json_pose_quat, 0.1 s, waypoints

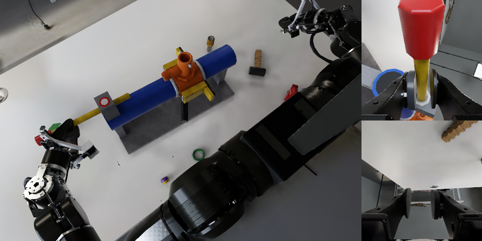R 314 -470 156, 76 -11 -64, 15 99 1, 35. L 354 305 222, 76 -56 -32, 36 -4 93, 16. Camera -6 206 852, 30 -21 -93, -58 -82 0
{"right": {"position": [0.314, -0.470, 0.156], "rotation": [0.425, 0.070, 0.902, -0.029], "gripper": 0.035}, "left": {"position": [0.354, 0.305, 0.222], "rotation": [0.542, 0.688, 0.433, 0.214], "gripper": 0.016}}

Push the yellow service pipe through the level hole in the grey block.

{"right": {"position": [0.314, -0.470, 0.157], "rotation": [0.423, 0.068, 0.903, -0.030]}, "left": {"position": [0.351, 0.291, 0.222], "rotation": [0.544, 0.686, 0.435, 0.209], "gripper": 0.002}}
